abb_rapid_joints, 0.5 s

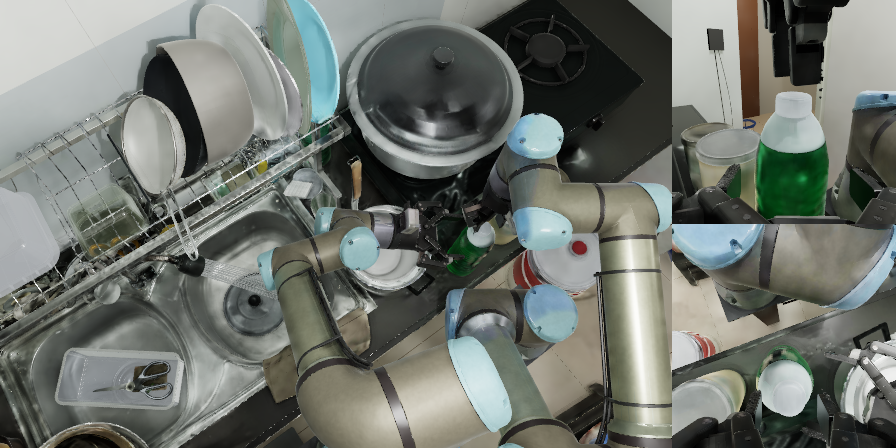R joints 55 -134 123 -75 -92 -13, 212 -241 277, -7 2 -100, 35 94 0, 48. L joints -106 -99 -121 -100 23 323, 230 -211 193, -55 -79 -26, -82 57 0, 87. Camera 75 230 1264, 29 -20 -93, -57 -82 0
T_ROB_R: MoveAbsJ [55.4,-134.0,122.6,-75.1,-91.6,-13.1], vmax, fine, tool0;
T_ROB_R: g_MoveTo 48.2;
T_ROB_L: MoveAbsJ [-105.9,-98.9,-121.4,-99.7,23.5,322.8], vmax, fine, tool0;
T_ROB_L: g_MoveTo 87.3;

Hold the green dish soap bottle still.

T_ROB_R: MoveAbsJ [55.3,-134.3,124.3,-76.5,-91.5,-13.1], vmax, fine, tool0;
T_ROB_R: g_MoveTo 47.6;
T_ROB_L: MoveAbsJ [-108.3,-99.6,-122.7,-94.5,21.4,319.3], vmax, fine, tool0;
T_ROB_L: g_MoveTo 87.6;
